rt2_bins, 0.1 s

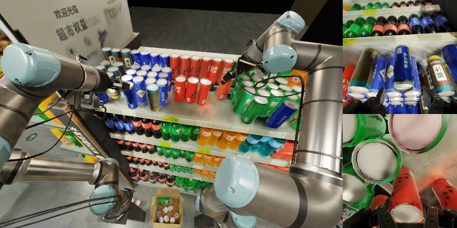R 522 -243 120, 32 28 -91, -65 76 1, 58. L 350 250 175, 73 -12 -67, 16 99 0, 72. Camera -79 5 502, 67 4 -75, 8 -100 2

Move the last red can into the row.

0 128 128 129 128 128 128 205 128 128 128 128 128 128 44
